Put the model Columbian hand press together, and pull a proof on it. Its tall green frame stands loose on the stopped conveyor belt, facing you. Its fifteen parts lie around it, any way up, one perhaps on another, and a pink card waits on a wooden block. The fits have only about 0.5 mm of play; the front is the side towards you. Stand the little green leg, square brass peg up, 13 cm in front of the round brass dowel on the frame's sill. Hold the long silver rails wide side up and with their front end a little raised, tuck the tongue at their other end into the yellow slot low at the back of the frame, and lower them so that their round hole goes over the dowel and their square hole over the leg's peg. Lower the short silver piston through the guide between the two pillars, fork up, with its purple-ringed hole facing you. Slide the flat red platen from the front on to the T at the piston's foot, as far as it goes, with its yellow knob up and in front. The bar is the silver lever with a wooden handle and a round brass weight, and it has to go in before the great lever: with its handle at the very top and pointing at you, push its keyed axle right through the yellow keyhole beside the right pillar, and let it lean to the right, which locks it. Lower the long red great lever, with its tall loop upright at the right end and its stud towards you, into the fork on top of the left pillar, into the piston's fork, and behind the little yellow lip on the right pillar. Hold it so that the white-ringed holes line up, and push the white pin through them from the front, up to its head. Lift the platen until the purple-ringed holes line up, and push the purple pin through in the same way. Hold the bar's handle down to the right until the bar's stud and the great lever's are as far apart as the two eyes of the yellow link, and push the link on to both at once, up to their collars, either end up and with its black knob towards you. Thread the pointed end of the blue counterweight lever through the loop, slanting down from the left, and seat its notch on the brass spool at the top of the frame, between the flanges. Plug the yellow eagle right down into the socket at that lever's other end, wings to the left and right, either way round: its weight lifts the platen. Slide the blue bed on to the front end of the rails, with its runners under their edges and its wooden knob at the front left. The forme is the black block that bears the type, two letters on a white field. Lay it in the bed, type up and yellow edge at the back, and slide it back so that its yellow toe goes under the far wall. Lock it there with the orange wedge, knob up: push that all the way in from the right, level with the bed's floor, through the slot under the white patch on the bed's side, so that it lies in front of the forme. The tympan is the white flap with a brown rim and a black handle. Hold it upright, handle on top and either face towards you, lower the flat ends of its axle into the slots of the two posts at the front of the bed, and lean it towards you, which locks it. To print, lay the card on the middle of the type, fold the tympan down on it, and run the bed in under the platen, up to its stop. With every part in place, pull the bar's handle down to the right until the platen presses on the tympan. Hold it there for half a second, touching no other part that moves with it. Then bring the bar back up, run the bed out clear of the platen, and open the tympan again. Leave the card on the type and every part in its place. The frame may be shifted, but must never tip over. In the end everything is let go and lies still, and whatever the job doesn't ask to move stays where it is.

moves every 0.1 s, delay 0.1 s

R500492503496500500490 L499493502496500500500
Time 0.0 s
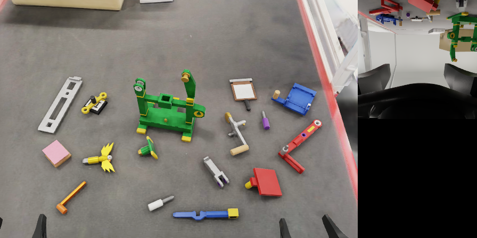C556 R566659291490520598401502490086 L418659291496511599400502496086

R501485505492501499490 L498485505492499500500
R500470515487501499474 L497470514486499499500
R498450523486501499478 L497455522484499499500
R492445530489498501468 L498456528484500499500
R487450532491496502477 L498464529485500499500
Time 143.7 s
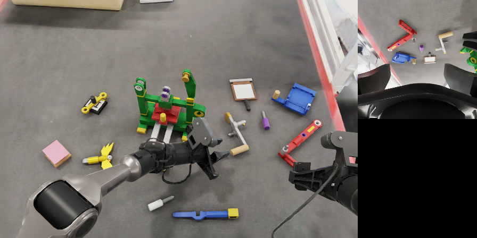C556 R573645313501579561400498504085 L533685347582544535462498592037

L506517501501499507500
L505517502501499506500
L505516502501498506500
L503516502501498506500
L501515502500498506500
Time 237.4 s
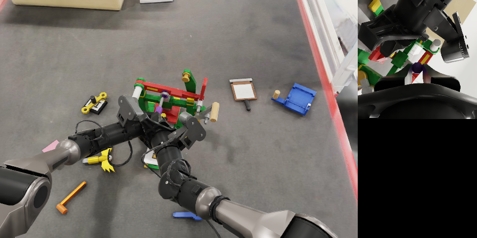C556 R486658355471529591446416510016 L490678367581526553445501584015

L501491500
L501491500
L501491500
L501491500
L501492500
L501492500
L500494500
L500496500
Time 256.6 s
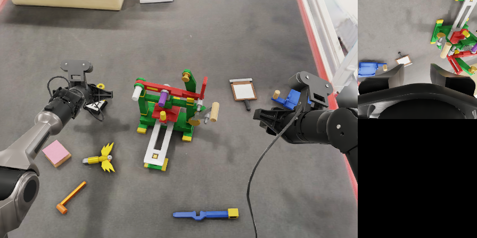C556 R550639338472583549407464507041 L431679394494567574400493498014

R459498517491498514500 L515481497506512509490
R459499515491498514500 L516478496507514511490
R470495506494498511500 L514483497506511508490
R473496504494498510500 L516481495507513509490
R473497504494498510500 L519477493508515512490
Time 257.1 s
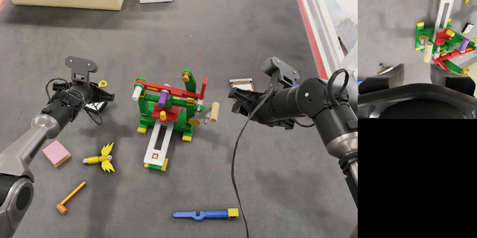C556 R536644349459583538413451512041 L435671392497561579403481511014

R470499507493498511500 L523473490509518515490
R468500507493498511500 L525471488510519516490
R476493499495498509500 L526472486510520516490
R485486492498498506500 L526475485509519515490
R491480487500498505500 L526477484509519515490
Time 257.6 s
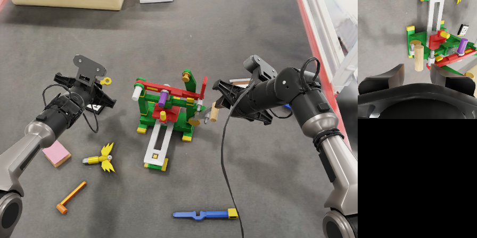C556 R528651356453582531417446517041 L441661387504552585412461528014

R494477487501498504500 L526479482509519515490
R495478487501498504500 L527481481509519515490
R495478487501498504500 L527483480509519515490
R496481488502498504500 L528485478509519515490
R497485492502499503500 L528487477509519515490
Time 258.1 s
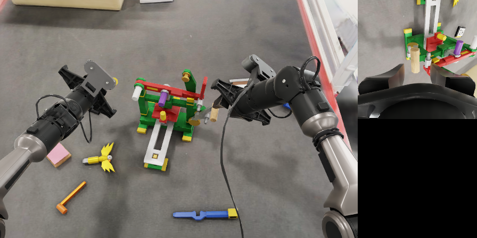C556 R527649355451581531419444517041 L448650379515543589432439541014

R499492495 L527489476509519515490
R500500497 L527491475508518514490
R501504499 L527493474508518514490
R501503500 L527495473508518514490
L526498472508518513490
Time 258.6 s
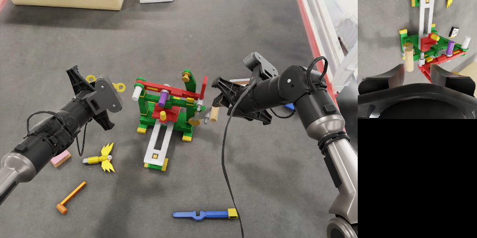C556 R526645353449580531420443515041 L457642368529536589460421545014

L526500471508517513490
L527504473507517513490
L528507475506517513490
L533517485504517512490
L538527493503517512490
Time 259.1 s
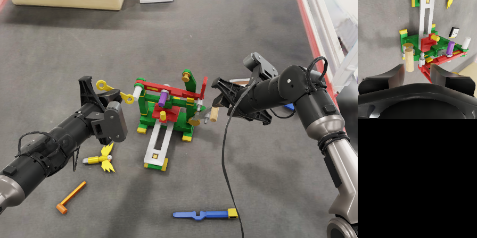C556 R526646353449580531419443515041 L466638355545531584491408538014

L543533500503517512490
L545537505503516512490
L535531507501511507490
L534528507502510506490
L537527506503511506490
